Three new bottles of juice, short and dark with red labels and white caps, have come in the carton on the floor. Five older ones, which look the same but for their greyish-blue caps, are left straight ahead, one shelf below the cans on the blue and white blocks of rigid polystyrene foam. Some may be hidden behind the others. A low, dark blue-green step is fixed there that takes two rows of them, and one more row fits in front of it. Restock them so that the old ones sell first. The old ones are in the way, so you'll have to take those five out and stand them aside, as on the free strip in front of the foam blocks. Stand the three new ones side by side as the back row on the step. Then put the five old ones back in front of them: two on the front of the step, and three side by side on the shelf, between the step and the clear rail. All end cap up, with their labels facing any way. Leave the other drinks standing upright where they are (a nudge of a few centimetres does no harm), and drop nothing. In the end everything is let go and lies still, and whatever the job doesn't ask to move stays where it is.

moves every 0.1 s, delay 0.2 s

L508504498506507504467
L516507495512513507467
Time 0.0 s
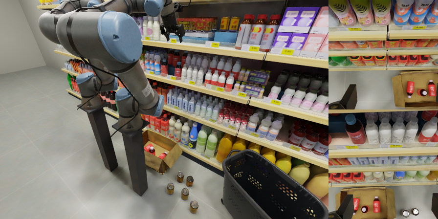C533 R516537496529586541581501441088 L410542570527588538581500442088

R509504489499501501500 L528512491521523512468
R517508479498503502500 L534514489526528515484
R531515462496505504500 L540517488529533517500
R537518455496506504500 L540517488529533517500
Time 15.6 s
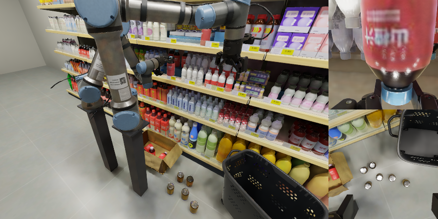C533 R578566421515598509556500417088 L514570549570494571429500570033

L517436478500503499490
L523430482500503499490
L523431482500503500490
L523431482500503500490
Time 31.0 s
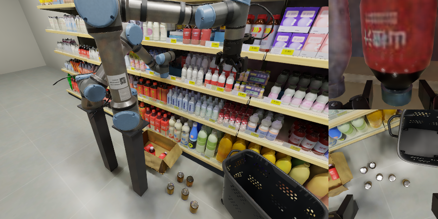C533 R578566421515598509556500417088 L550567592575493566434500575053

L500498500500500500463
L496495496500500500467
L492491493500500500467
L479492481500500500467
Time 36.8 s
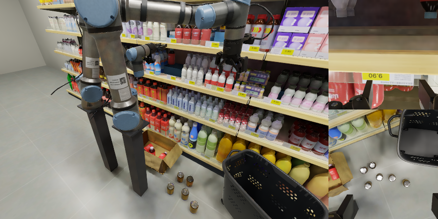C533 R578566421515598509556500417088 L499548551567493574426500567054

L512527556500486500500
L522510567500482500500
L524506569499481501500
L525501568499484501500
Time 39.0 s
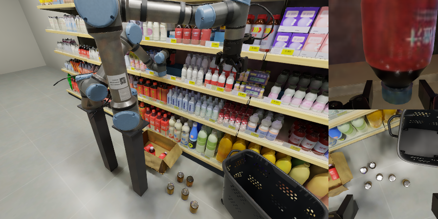C533 R578566421515598509556500417088 L519566618537493593407500537054

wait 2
R493507509501500501500 L500500500500500500460
R485514519501501502500 L500499500500500500460
R474525534501501503500 L500499500500500500460
R469530541501501504500 L500499500500500500463
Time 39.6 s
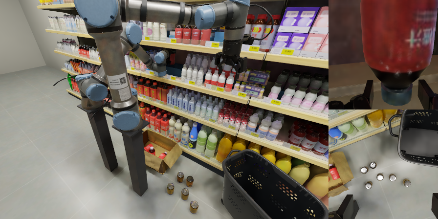C533 R576567423514599510556500417088 L519566619537493593407500537045

R466535547502500504500 L498495495500500500467
R465536547502501504500 L496492490500500500468
R465536548502501504500 L489492473500500500468
R464536548501501505500 L485496459
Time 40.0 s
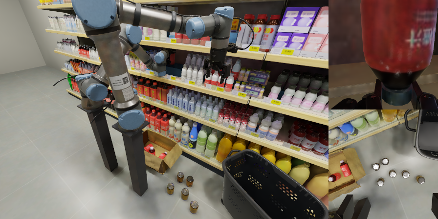C533 R565579438509599511555505417088 L518566618537493593407500537033

R465536548502500505500 L479498445
R464536548502501504500 L478498442
R465535548502501504500 L477497440501503500490
R464535548501501504500 L477498441500506500490
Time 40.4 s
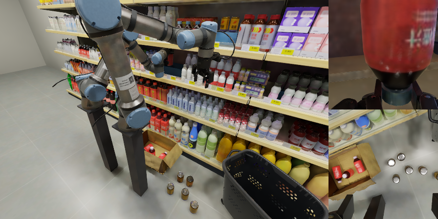C533 R552592455503599513554509416088 L513565603537494593407500537033

R466534545501500504500 L477498440500511500490
R468533543501501504500 L478498439500514499490
R476525533501501503500 L478497439501516499490
R482519524 L478496440500516500490
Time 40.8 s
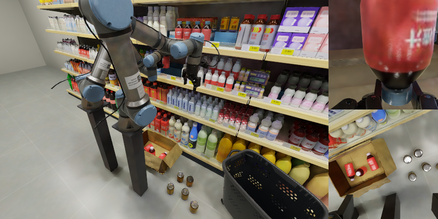C533 R539605472499599515553514416088 L504565581545494589411500545033

R491509511 L481483447500514500490
R496504504 L483471454500512500490
L491449471501507499490
L496437484500504500490
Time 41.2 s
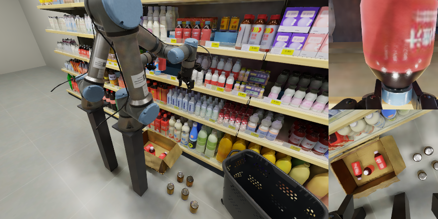C533 R533611480497599516552515416088 L497561561562494579421500562033

L501426494
L501425496
L502424497
L501424498
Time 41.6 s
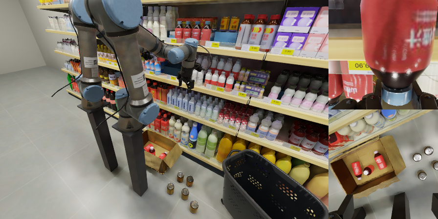C533 R533611480497599516552515416088 L495539555565494575424500566033

L503426499
L504428501
L514442513
L521454524
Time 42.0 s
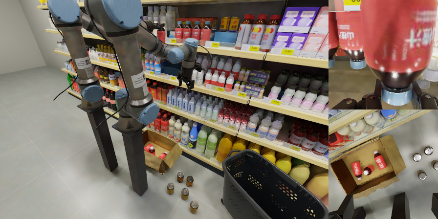C533 R533611480497599516552515416088 L496512555565494575424500566033

L530476536501498500490
L532489539
L533500541500497500490
L532499541
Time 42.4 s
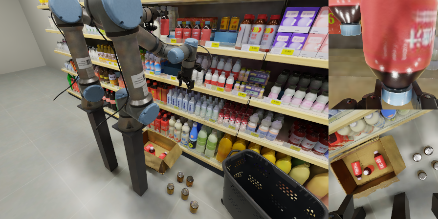C533 R533611480497599516552515416088 L504497564565493576424500565033

L525506531
L517513522500499500490
L507523509
L503527504
